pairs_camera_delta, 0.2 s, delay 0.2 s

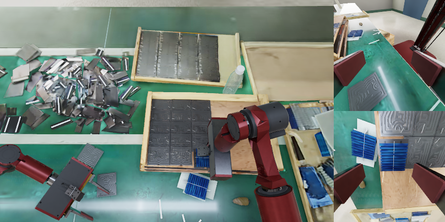R 145 152 684, 1 42 91, 3 -91 42, 77. L -214 288 651, 78 58 24, -48 80 -36, 79. Camera 804, -1 -42 -91

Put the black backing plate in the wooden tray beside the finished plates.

R: position x=+2 y=-2 z=-5 rotation rx=+0.0 ry=-0.2 rz=-0.1 grip=-1 | L: position x=+0 y=+0 z=+0 rotation rx=+0.1 ry=+0.0 rz=+0.0 grip=-1
